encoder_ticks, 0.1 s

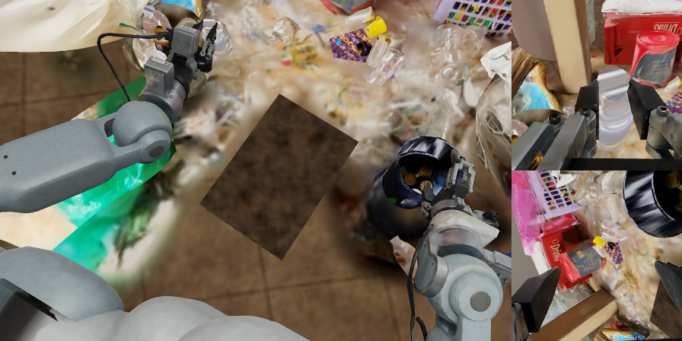R joints -66 67 12 124 113 24 55, 502 -131 362, 78 19 -60, -61 5 -79, 84. L joints 71 -25 -8 -111 -63 -3 -37, 550 397 386, 94 15 -29, 15 -99 -1, 23. Camera 113 52 1189, 25 14 -96, 48 -88 0
1295,2812,2190,3454,3332,2320,2674,84,2859,1760,1955,784,1331,2011,1632,23

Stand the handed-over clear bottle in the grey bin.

1294,2812,2190,3454,3332,2319,2675,84,2820,1747,1937,801,1276,2066,1601,0
